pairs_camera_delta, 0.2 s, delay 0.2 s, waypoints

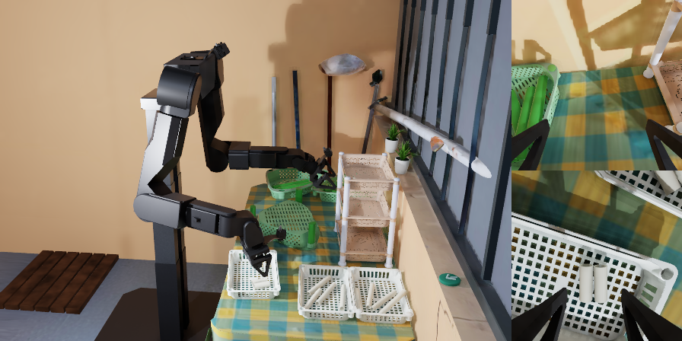R 19 305 1665, 26 88 39, 31 31 -90, 54. L 306 39 2129, 84 51 17, -11 47 -88, 99. Base. Camera 921, 0 -94 -34

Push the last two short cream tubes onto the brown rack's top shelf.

R: position x=-5 y=+27 z=+12 rotation rx=-0.2 ry=+0.1 rz=+0.3 grip=+1 | L: position x=+0 y=-1 z=+0 rotation rx=-0.1 ry=-0.1 rz=+0.2
